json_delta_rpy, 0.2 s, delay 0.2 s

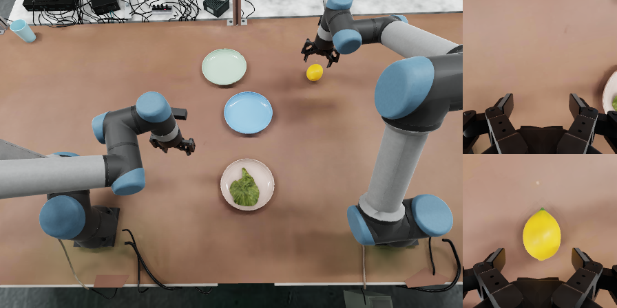R 646 -317 100, 0 0 -100, -36 -93 0, 85. L 234 222 157, 0 0 -100, -14 -99 0, 71. Camera -133 9 1024, 38 3 -93, 0 -100 -3

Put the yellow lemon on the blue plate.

{"right": {"position": {"x": 3.1, "y": -4.1, "z": -25.5}}}
